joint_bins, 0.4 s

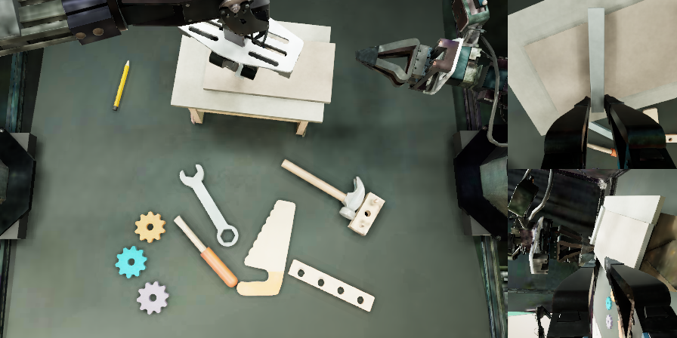R joints -43 -23 74 -33 -48 95, 152 -168 204, 32 94 -13, 22 -20 -95, 8. L joints 15 25 -22 6 83 -52, 145 1 182, 11 -4 -99, -42 -91 -1, 14. Camera -113 -10 711, 20 -1 -98, -1 -100 1

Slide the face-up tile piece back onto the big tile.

164 115 88 171 235 110 63 127 134 129 127 120 127 0
